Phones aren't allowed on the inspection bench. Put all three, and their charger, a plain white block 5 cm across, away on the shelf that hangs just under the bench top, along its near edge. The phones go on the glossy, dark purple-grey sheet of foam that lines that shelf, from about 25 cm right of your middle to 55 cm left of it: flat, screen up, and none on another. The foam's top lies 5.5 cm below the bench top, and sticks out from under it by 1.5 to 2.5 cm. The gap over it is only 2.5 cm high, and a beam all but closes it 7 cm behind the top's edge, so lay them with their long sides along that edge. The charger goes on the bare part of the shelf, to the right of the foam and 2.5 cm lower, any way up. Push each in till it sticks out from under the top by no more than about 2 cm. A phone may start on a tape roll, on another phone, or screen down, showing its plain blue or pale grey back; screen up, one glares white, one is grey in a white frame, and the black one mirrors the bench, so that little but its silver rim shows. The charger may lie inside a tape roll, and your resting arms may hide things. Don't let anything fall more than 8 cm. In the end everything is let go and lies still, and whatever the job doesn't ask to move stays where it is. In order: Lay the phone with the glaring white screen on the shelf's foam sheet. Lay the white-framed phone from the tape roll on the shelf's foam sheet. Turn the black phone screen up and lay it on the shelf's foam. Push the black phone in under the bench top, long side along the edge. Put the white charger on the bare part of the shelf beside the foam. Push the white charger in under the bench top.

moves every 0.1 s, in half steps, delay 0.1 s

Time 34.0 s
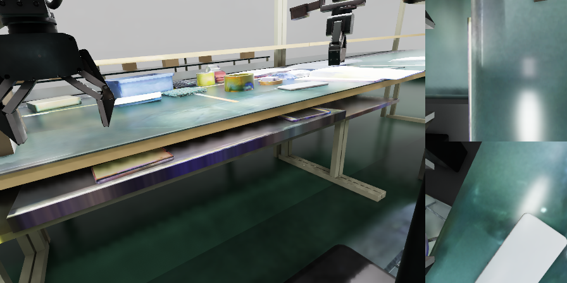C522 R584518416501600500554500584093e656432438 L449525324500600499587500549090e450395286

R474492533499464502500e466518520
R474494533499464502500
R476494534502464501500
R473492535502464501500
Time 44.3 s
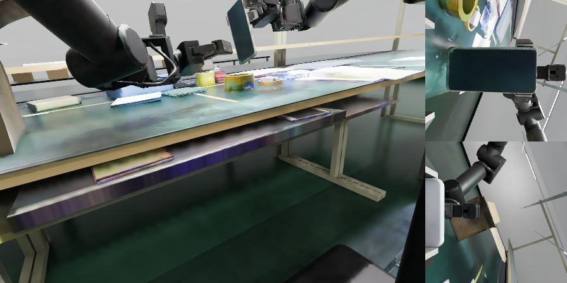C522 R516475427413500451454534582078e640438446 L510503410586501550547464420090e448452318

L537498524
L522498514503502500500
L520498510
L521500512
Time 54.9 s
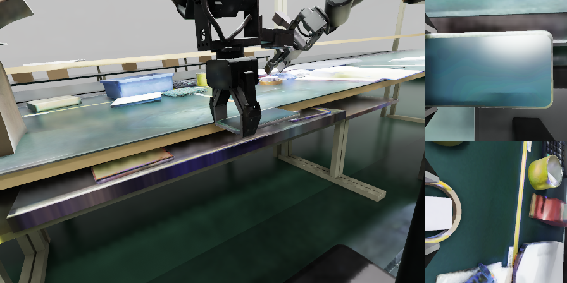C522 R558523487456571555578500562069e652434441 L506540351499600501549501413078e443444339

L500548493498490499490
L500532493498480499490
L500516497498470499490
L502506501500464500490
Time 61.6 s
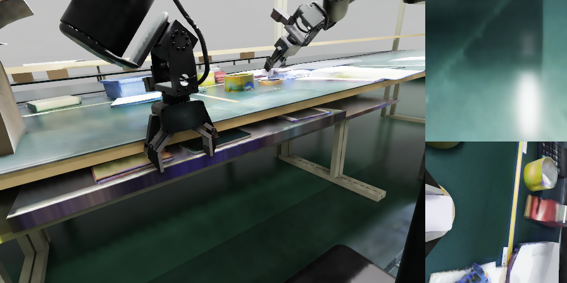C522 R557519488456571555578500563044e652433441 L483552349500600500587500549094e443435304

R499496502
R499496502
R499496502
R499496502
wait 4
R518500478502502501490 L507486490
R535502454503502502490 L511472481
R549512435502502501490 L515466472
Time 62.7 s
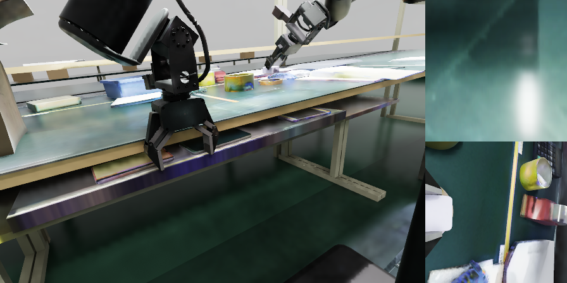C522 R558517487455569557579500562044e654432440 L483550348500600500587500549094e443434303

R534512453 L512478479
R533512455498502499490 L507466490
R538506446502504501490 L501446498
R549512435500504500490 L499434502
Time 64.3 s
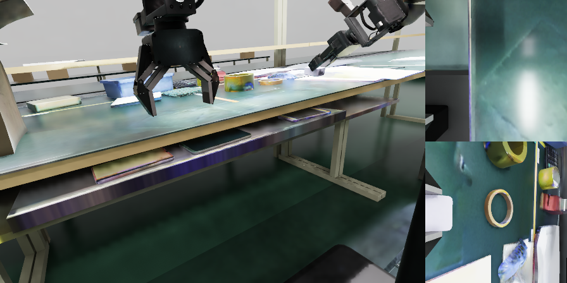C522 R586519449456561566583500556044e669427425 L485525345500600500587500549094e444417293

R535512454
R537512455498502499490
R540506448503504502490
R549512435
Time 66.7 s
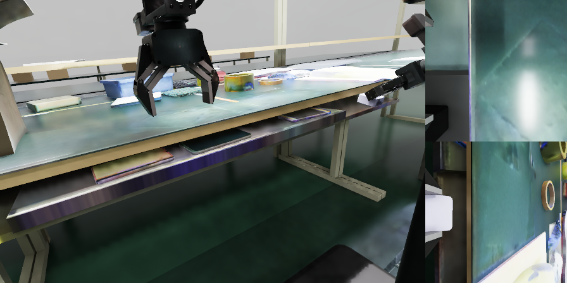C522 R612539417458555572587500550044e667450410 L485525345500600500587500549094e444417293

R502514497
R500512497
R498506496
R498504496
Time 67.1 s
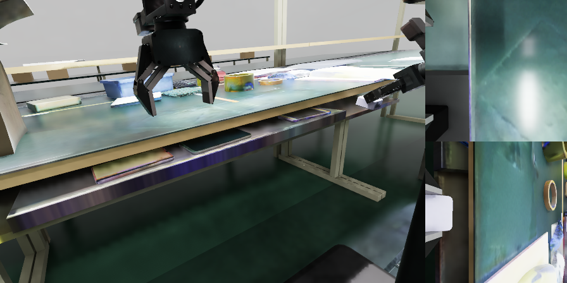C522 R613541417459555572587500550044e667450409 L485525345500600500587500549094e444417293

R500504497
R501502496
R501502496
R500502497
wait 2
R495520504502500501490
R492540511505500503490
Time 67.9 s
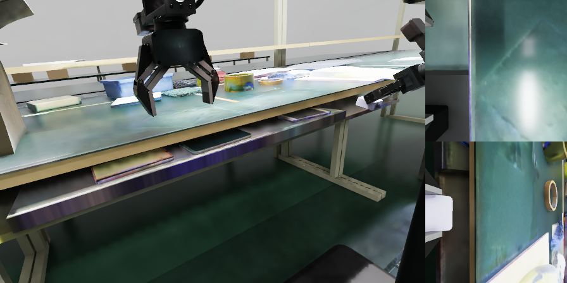C522 R612542417459555572587500550044e666451409 L485525345500600500587500549094e444417293

R485530524
R483514534
R480502538
R480496538
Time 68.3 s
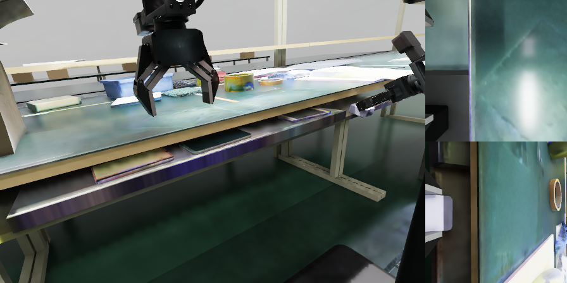C522 R609547422458554573587500550044e663455408 L485525345500600500587500549094e444417293

R485496531
R487496528
R494498518
R500500510
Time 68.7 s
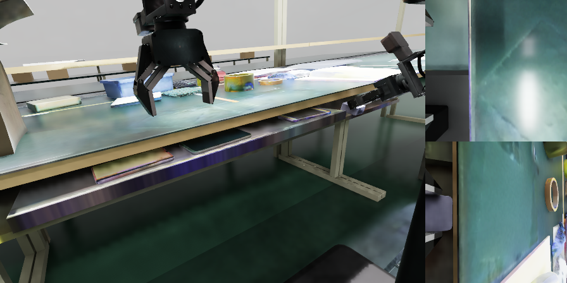C522 R606546426458553573587501550044e663455410 L485525345500600500587500549094e444417293

R501502506503502500522
R501502506503502500522
R500500503500500500517
R502500501500500500505
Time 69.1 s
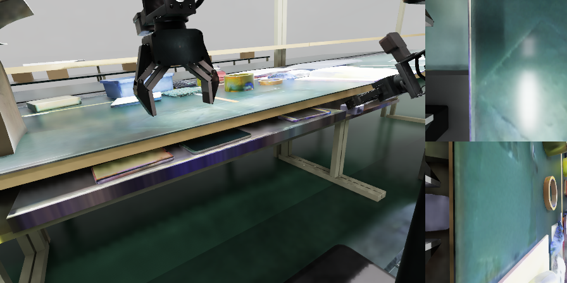C522 R606547427458553574587500549062e663455410 L485525345500600500587500549094e444417293

hold
hold
hold
R504496491
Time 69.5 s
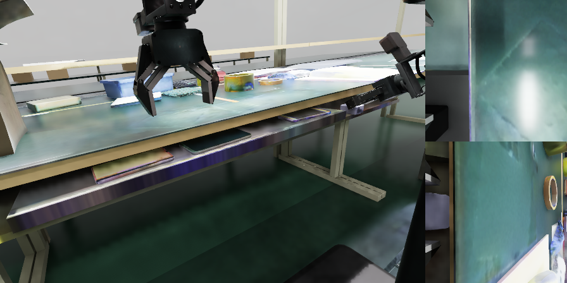C522 R607547427458553574587500549065e663455410 L485525345500600500587500549094e444417293

R508494481
R517486470
R521476464
R525456461
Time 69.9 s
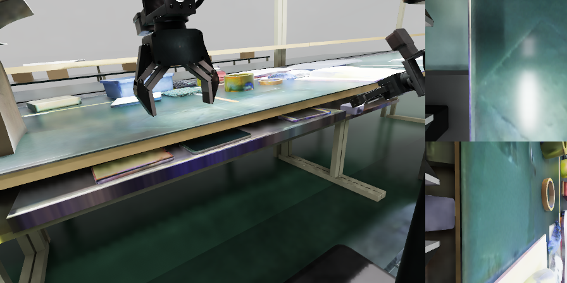C522 R608544423458552574587500549065e664453409 L485525345500600500587500549094e444417293

R525442461
R520424472e538438502
R514412481e539426508
R510446493
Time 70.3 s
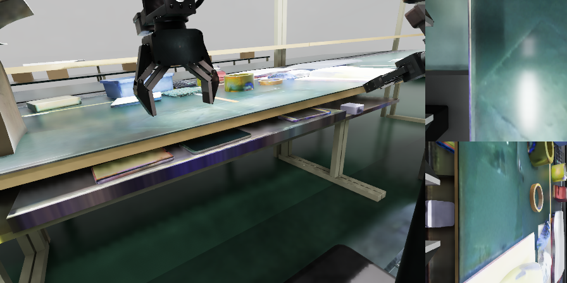C522 R612531417458552574587500549065e669446410 L485525345500600500587500549094e444417293

R502484497
hold
hold
hold
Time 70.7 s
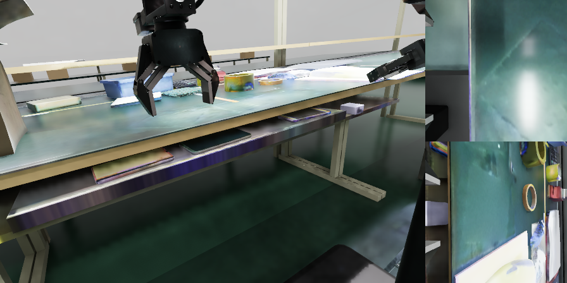C522 R612526416458552574587500549065e672441410 L485525345500600500587500549094e444417293

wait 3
R502530501500500500460
R502562501500500500460
R496560499500498500468
R494558501500498500487
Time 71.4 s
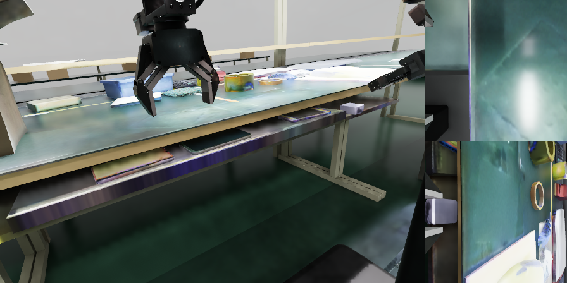C522 R613534416459553574587500549030e670446408 L485525345500600500587500549094e444417293

R496566502
R494556501
R491554509
R487560518e477540471
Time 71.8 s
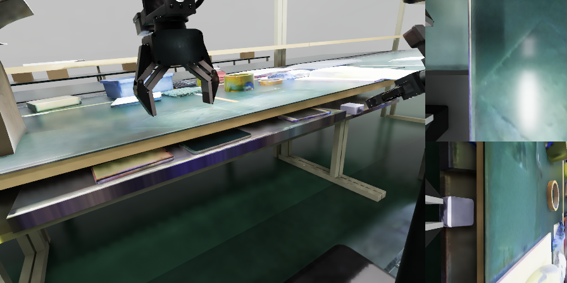C522 R613546416458554573587500549022e666454404 L485525345500600500587500549094e444417293

R484540523e486526482
R488516523
R486504522
R483500524
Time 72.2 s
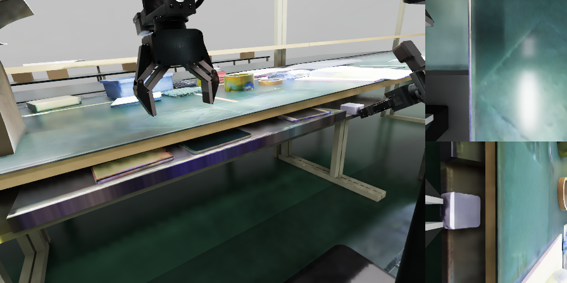C522 R611553420458554573587500549022e663459402 L485525345500600500587500549094e444417293

R490498515
R494498508
R510480480502500501540
R522460459502500501540
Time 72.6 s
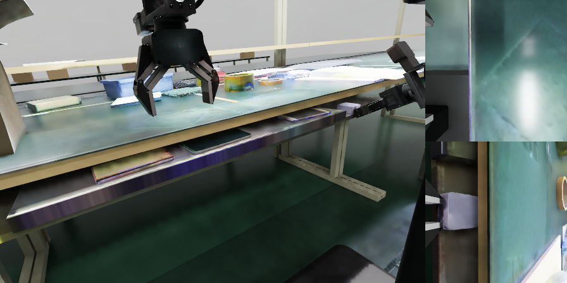C522 R609552422458553574587500549027e663458403 L485525345500600500587500549094e444417293

R522446462497500500536
R512438479497500500517
R507434487500500500507
R504434488
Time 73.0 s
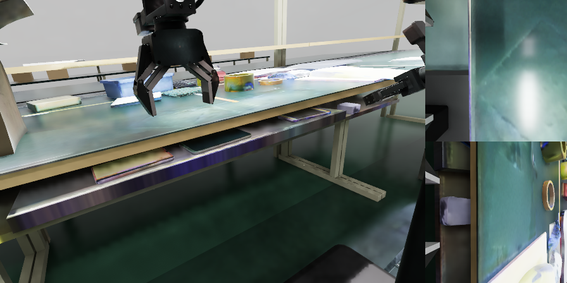C522 R613540417458553574587500549068e668451405 L485525345500600500587500549094e444417293

R503462492
R501488496
hold
hold
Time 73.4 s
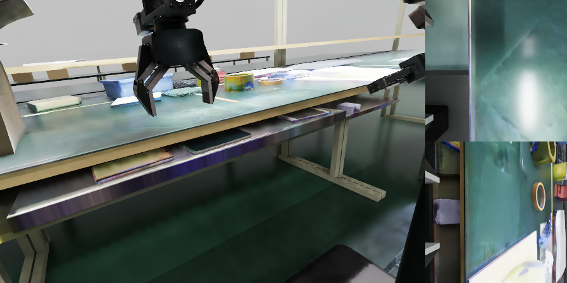C522 R613534416458553574587500549069e670446407 L485525345500600500587500549094e444417293

hold
hold
hold
hold
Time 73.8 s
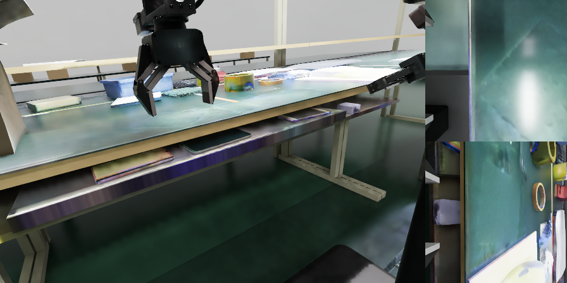C522 R613534415458553574587500549069e670446407 L485525345500600500587500549094e444417293

hold
hold
hold
hold
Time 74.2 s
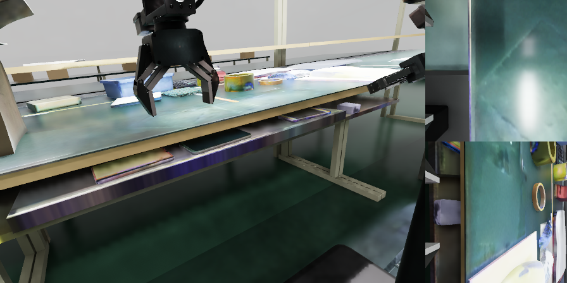C522 R613534415458553574587500549069e670446407 L485525345500600500587500549094e444417293

hold
hold
hold
hold
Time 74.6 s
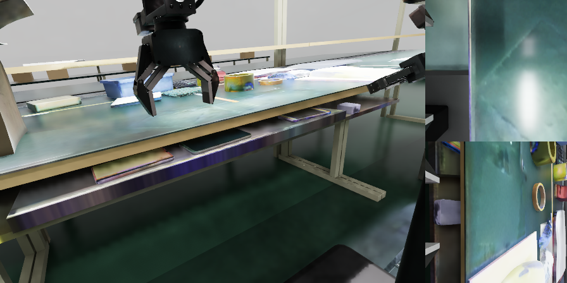C522 R613534415458553574587500549069e670446407 L485525345500600500587500549094e444417293

done
